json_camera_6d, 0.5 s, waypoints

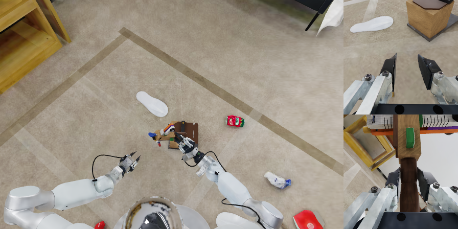R 17 109 1244, -72 -69 0, 55 -57 -62, 24. L -202 235 1362, 44 -40 80, 75 66 -8, 32. Camera 1531, 2 -43 -90
{"right": {"position": [0.017, 0.109, 1.244], "rotation": [-0.423, 0.448, -0.788, 0.547, -0.567, -0.616], "gripper": 0.024}, "left": {"position": [-0.202, 0.235, 1.362], "rotation": [0.496, -0.637, -0.590, 0.749, 0.657, -0.079], "gripper": 0.032}}

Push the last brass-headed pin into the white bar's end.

{"right": {"position": [0.017, 0.109, 1.244], "rotation": [-0.423, 0.447, -0.788, 0.547, -0.568, -0.616], "gripper": 0.000}, "left": {"position": [-0.287, 0.278, 1.504], "rotation": [0.583, -0.790, -0.187, 0.742, 0.612, -0.272], "gripper": 0.033}}
